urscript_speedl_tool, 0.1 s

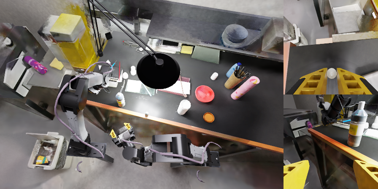R -121 838 224, -51 12 85, 86 0 51, 66. L -330 883 505, -65 73 23, 33 0 94, 13. Camera 908, 0 89 46, 100 0 0

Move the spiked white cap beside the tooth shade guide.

speedl(in_tool([0.000, 0.000, 0.000, 0.00, 0.00, 0.00]), a=5) # right
rq_move(75) # right
speedl(in_tool([-0.001, 0.001, 0.004, 0.00, 0.00, 0.00]), a=5) # left
rq_move(255) # left
